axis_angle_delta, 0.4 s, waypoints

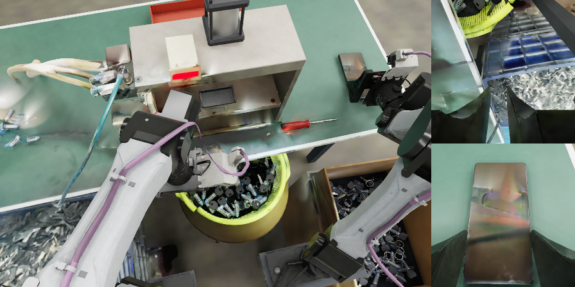R 420 -485 21, 94 -7 -34, -10 -99 -7, 73. L 217 87 121, -6 -10 -99, -99 14 4, 18. Camera 58 26 729, 36 -8 -93, -22 -98 0

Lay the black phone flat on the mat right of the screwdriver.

right position: -0.2 -0.2 0.1; rotation: -0.03 0.34 -0.94 1.6; gripper: 6.3
left position: 0.1 -0.2 0.3; rotation: -0.76 -0.65 0.07 0.6; gripper: 1.7
